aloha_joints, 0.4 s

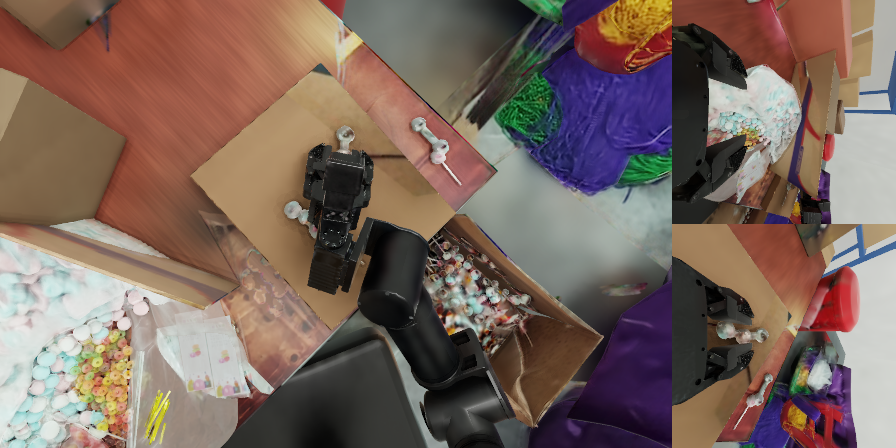R joints -20 -13 8 -109 -65 52 -77, 561 -276 92, 66 -39 -65, -50 -87 1, 36. L joints 25 26 74 -151 8 75 -87, 268 442 269, 76 -33 -57, -39 -92 2, 82. Camera 433 -155 841, 2 -9 -100, -36 -93 8
[0.433, 0.462, 1.290, -2.630, 0.142, 1.312, -1.524, 1.00, -0.345, -0.233, 0.136, -1.905, -1.135, 0.913, -1.344, 0.43]

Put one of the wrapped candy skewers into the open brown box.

[0.433, 0.462, 1.290, -2.630, 0.142, 1.312, -1.524, 1.00, -0.172, -0.339, -0.051, -2.218, -1.395, 1.047, -1.458, 0.39]
